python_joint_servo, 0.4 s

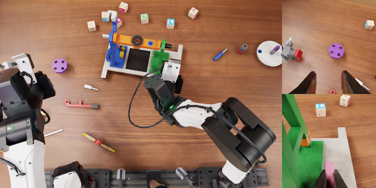R joints 42 108 43 25 47 30, 386 -71 72, 88 -20 -43, -22 -98 2, 9. L joints 17 55 50 -33 0 -1, 297 346 241, 75 23 -61, 30 -95 0, 31. Camera 37 35 886, 30 0 -95, -1 -100 -1
right.servo_j([0.728, 1.890, 0.754, 0.440, 0.829, 0.527])
right.gripper.move(0.009)
left.servo_j([0.293, 0.963, 0.871, -0.577, -0.008, -0.015])
left.gripper.move(0.031)

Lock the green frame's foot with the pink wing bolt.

right.servo_j([0.712, 1.882, 0.712, 0.516, 0.777, 0.481])
right.gripper.move(0.000)
left.gripper.move(0.032)
